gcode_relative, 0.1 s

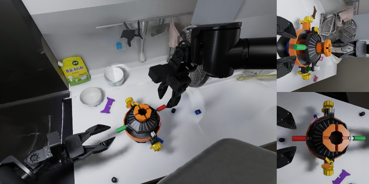R 435 -113 204, -5 22 -97, 97 25 0, 43. L 374 133 166, 25 -93 -25, -97 -26 0, 43. Camera 143 81 766, 54 -15 -83, -26 -97 0

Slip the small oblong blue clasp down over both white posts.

T1 G91 G1 X0.1 Y-0.3 Z1.6 A0.0 B0.0 C0.0 S42.5
T2 G91 G1 X-0.3 Y1.4 Z0.6 A0.0 B0.0 C0.0 S42.5
